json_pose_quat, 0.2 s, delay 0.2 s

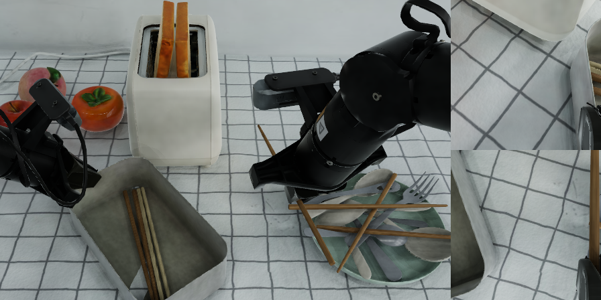R 376 -63 119, 33 17 -93, 32 -94 -6, 5. L 452 199 56, 41 -53 -74, -79 -61 1, 2. Camera 12 30 520, 73 -2 -68, -1 -100 2
{"right": {"position": [0.376, -0.063, 0.119], "rotation": [0.061, -0.970, -0.155, -0.178], "gripper": 0.005}, "left": {"position": [0.452, 0.199, 0.056], "rotation": [0.161, 0.839, -0.409, 0.322], "gripper": 0.002}}

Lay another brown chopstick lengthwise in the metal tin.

{"right": {"position": [0.371, 0.075, 0.105], "rotation": [0.076, -0.973, -0.149, -0.161], "gripper": 0.000}, "left": {"rotation": [0.160, 0.838, -0.410, 0.322], "gripper": 0.000}}
